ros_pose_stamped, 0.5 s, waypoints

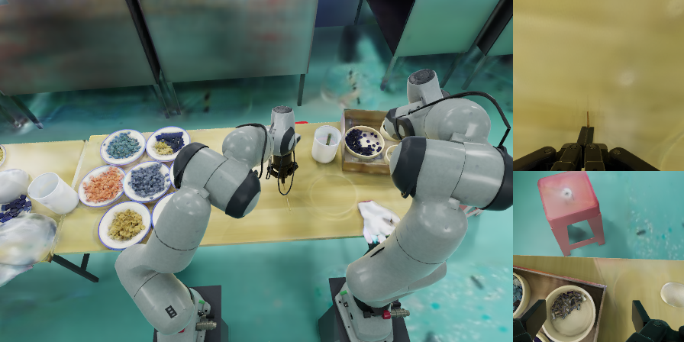R 505 -626 243, 1 -45 -89, -100 -3 1, 88. L 483 -83 46, -22 -3 -97, 12 -99 1, 2. Camera -200 35 1171, 55 -1 -84, -6 -100 -3
right_pose: {position: {x: 0.5053, y: -0.6262, z: 0.2434}, orientation: {x: 0.699, y: -0.676, z: 0.166, w: 0.164}}
right_gripper: {position: 0.0878}
left_pose: {position: {x: 0.4832, y: -0.0832, z: 0.0459}, orientation: {x: 0.992, y: 0.062, z: -0.114, w: 0.010}}
left_gripper: {position: 0.0023}

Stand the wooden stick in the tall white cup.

right_pose: {position: {x: 0.5053, y: -0.6263, z: 0.2433}, orientation: {x: 0.699, y: -0.676, z: 0.166, w: 0.164}}
left_pose: {position: {x: 0.4807, y: -0.0815, z: 0.0481}, orientation: {x: 0.991, y: 0.066, z: -0.113, w: 0.009}}
left_gripper: {position: 0.0000}
